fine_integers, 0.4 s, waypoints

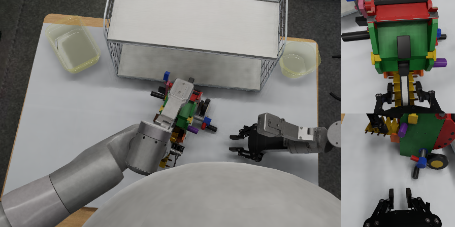R 364 -100 39, 1 83 -55, 100 1 4, 23. L 337 71 73, 30 -8 -95, -27 -96 -1, 43. Camera 96 34 1021, 32 4 -95, 11 -99 0
36423,-10043,3945,-16091,-16606,-8994,2269,33745,7148,7312,30376,-4258,4801,4312

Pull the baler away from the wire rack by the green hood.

36375,-10109,3918,-16089,-16624,-8996,2364,32454,7629,12032,30385,-4255,4824,4176
